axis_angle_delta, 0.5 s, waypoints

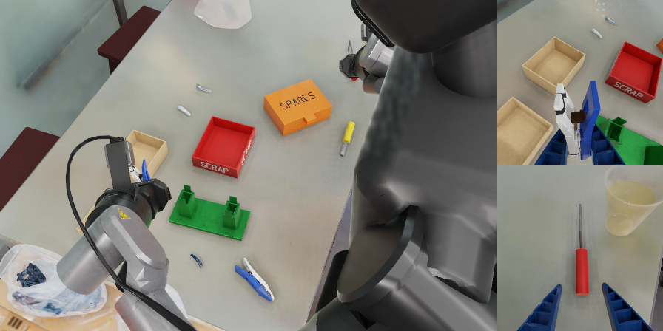R 174 -546 45, 29 -63 -72, -91 -41 -1, 42. L 458 25 145, 31 -72 -62, -84 -51 17, 19. Camera 85 414 937, 22 -53 -82, -92 -38 0

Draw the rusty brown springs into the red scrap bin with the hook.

right position: 0.1 -0.8 -0.7; rotation: 0.15 0.67 -0.73 0.2; gripper: 4.3
left position: 0.0 0.0 0.0; rotation: 0.30 -0.70 0.65 0.8; gripper: 0.0
